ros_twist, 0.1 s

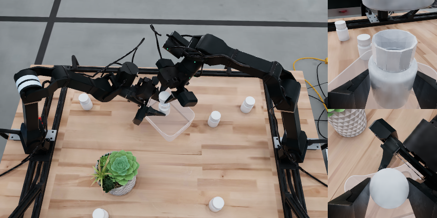R 134 2 212, -30 51 -80, 87 48 -2, 37. L 131 2 124, -29 -90 -32, -95 30 1, 42. Camera -320 0 1011, 45 0 -89, 3 -100 1

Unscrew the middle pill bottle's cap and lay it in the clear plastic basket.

right_twist: {linear: {x: 0.000, y: 0.000, z: 0.000}, angular: {x: 0.00, y: 0.00, z: 0.00}}
right_gripper: {position: 0.000}
left_twist: {linear: {x: 0.000, y: 0.000, z: 0.000}, angular: {x: 0.00, y: 0.00, z: 0.00}}
left_gripper: {position: 0.000}
